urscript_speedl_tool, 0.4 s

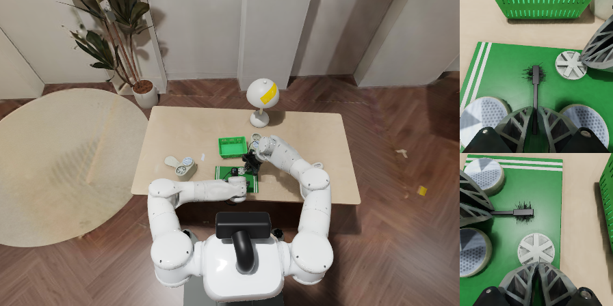R 99 1227 635, -42 91 -3, -7 0 100, 6. L 37 1228 563, -3 86 52, 100 0 6, 4. Camera 1245, 1 86 52, 100 -1 0

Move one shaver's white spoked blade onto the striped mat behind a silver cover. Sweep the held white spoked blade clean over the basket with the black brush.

speedl(in_tool([0.001, 0.001, -0.001, 0.00, 0.00, 0.00]), a=5) # right
rq_move(193) # right
speedl(in_tool([0.001, 0.002, 0.000, 0.01, 0.01, -0.01]), a=5) # left
rq_move(198) # left
